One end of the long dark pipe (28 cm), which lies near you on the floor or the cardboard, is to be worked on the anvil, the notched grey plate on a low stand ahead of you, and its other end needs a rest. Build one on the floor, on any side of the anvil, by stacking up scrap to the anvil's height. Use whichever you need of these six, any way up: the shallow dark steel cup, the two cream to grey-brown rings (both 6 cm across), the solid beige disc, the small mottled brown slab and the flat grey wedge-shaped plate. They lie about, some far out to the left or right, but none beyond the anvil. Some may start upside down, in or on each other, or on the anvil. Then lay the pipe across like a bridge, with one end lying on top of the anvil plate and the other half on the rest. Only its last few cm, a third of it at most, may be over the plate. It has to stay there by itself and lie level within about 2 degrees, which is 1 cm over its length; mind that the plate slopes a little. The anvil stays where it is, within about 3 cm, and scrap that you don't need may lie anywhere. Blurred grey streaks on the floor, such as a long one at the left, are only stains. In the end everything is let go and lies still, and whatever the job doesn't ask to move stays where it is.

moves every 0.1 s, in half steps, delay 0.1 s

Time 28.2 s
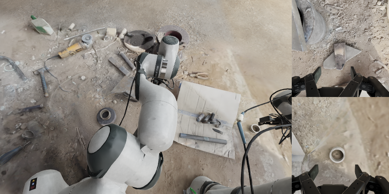C565 R678702297500600500597501474089e598563250 L527694362499600500571501571073e490601252

R500574504500502500500 L502592516500490500500
R499578506 L504598515500492500500
R499564506 L507580508
R503550503 L503562503
R503528503 L501534503
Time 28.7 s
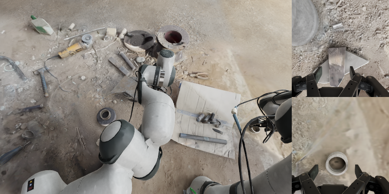C565 R678720298500600500596500474089e602571261 L527717365499600500566501575071e492612257

R502520501 L501526503
R499508502500500500460 L502514501
R498502504500500500460 L502504501
R501498503500500500460
R500498500500500500460
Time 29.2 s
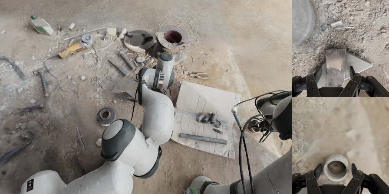C565 R678723298499600500596501474069e604574263 L527721365499600500566501575071e492615258

R500500500498500499460
R500500500498500499460
R500498500498500499460
R500500500500500500460
hold
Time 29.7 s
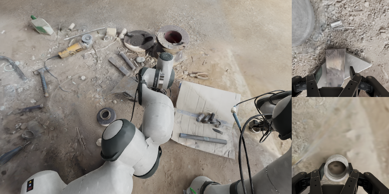C565 R678723298500600500596500474059e604574263 L527721365499600500566500575071e492615258

hold
L500504500
L500508500
L500510500
L501512503
L501510503
L501510503
L501514503
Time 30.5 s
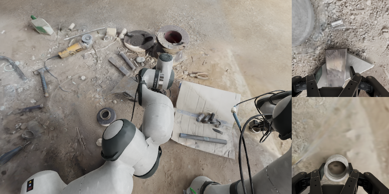C565 R678723298500600500596500474059e604574263 L527722364499600500566501575071e492615258

L500500500
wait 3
L500494500500500500460
L500488500500500500460
L500490500500500500460
L498496499499500502460
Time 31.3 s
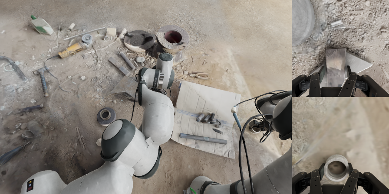C565 R678723298500600500596500474059e604574263 L527721365500600500566500575052e492615258

L498502499499500502460
L498502499499500502460
L498502499499500502460
hold
hold
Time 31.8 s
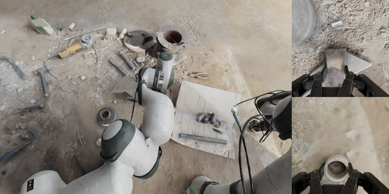C565 R678723298500600500596500474059e604574263 L527721365499600500566500575047e492614258

hold
hold
R500488500 L498490499
R500478500 L498480499
R501448498 L500448500
R500426496 L505416502
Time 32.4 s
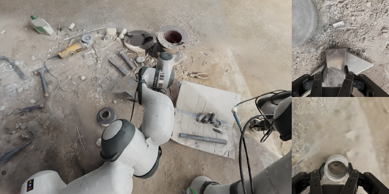C565 R678721299500600500596500474059e603572261 L526720364498600499566502575047e491613257

R490396498 L504380502
R479380497 L502368501
R450382499 L484368491501502498490
R426392498497498501490 L469372482501504498490
R396428502497496501490 L430410460501528498490e494418436
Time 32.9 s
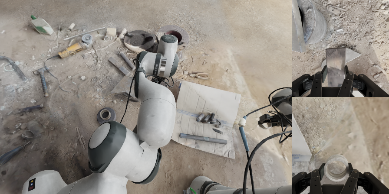C565 R672694300499600501597501474059e595559242 L525691364499600499567502575047e489600253

R383450502498496499490 L406446445503552499490e490416423
R374480503499494497490 L388484432503556499490
R372492506 L388494432503552497490
R374500507498496499490 L384490435502550496490
R373500509 L383490439502550496490
